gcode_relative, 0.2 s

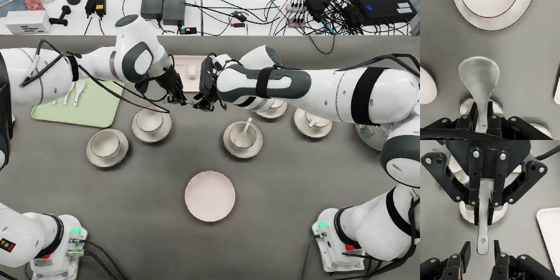R 447 13 223, 5 62 -78, 100 -8 0, 35. L 453 66 221, -15 -36 -92, 99 -8 -13, 17. Camera -52 2 1039, 39 -4 -92, -3 -100 3

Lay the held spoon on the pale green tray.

T1 G91 G1 X-2.7 Y-38.4 Z19.2 A-1.2 B3.0 C-3.6 S36.0
T2 G91 G1 X9.6 Y45.1 Z-5.9 A0.0 B-0.4 C-2.6 S0.2
